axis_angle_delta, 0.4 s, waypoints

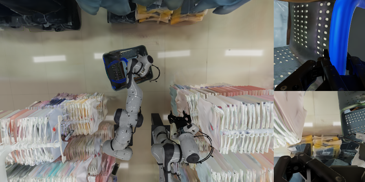R 350 -252 995, 47 2 -88, -1 100 2, 87. L 674 146 608, -18 61 -77, -30 71 63, 28. Camera 624 6 1901, -14 4 -99, 0 -100 -4

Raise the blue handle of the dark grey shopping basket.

right gripper: 8.8
left position: -2.4 -2.9 0.1; rotation: 0.00 -0.01 1.00 17.4; gripper: 0.0
